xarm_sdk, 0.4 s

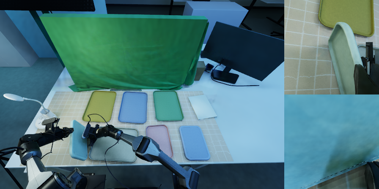R 257 322 20, 5 76 -65, 100 -8 -1, 0. L 237 371 182, 59 -22 -78, 7 -95 32, 15. Camera -43 -36 870, 63 -2 -78, 0 -100 2
right.set_servo_cartesian([257.4, 321.6, 20.0, -179.2, -49.5, 84.9])
right.set_gripper_position(0)
left.set_servo_cartesian([236.8, 371.1, 182.3, 157.7, -32.9, 16.8])
left.set_gripper_position(132)

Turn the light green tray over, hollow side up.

right.set_servo_cartesian([257.3, 318.7, 23.4, -179.2, -50.5, 85.9])
left.set_servo_cartesian([231.7, 384.4, 172.2, 159.6, -32.9, 19.2])
left.set_gripper_position(85)
